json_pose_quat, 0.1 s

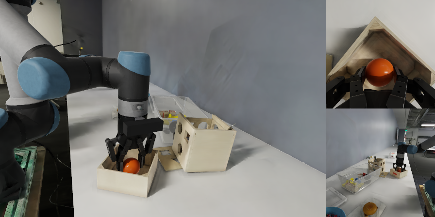R 357 -190 42, -1 0 -100, -100 -8 1, 49. Camera 208 -633 367, 45 84 -31, 89 -44 8
{"arm": {"position": [0.357, -0.190, 0.042], "rotation": [0.002, 0.736, -0.677, -0.002], "gripper": 0.049}}

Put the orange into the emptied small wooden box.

{"arm": {"rotation": [0.002, 0.736, -0.677, -0.003], "gripper": 0.014}}
